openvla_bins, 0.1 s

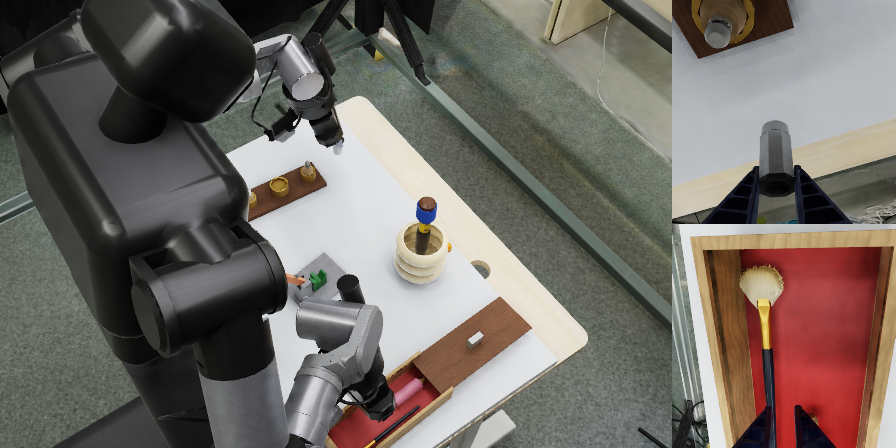R 70 338 1359, 17 71 68, -60 -47 65, 15. L 4 -181 1673, 25 42 87, -25 -84 48, 23. Camera 1369, 0 -56 -83

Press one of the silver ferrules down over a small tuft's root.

140 119 135 138 121 135 36 119 130 122 133 137 162 0
